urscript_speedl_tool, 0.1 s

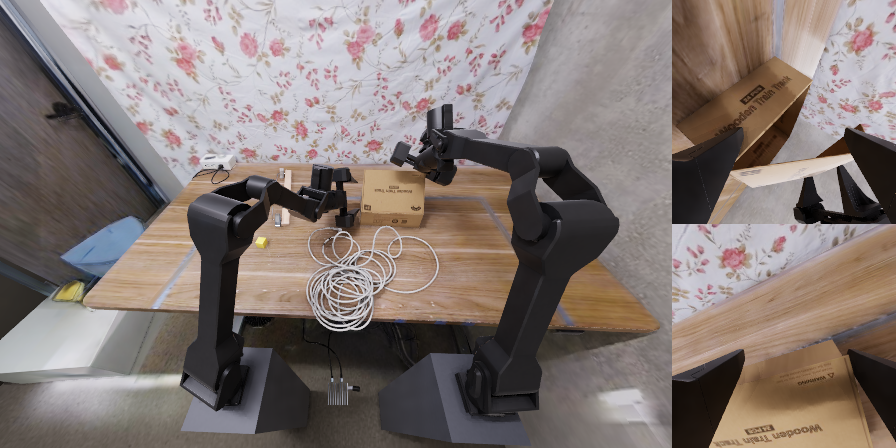R 250 372 596, 0 69 72, 91 30 -29, 86. L 63 449 557, 67 39 64, -8 -81 58, 86. Camera 543, -1 72 69, 100 1 0

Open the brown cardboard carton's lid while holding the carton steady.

speedl(in_tool([0.004, 0.006, -0.003, 0.00, 0.00, 0.00]), a=5) # right
rq_move(0) # right
speedl(in_tool([0.000, 0.000, 0.000, 0.00, 0.00, 0.00]), a=5) # left
rq_move(0) # left
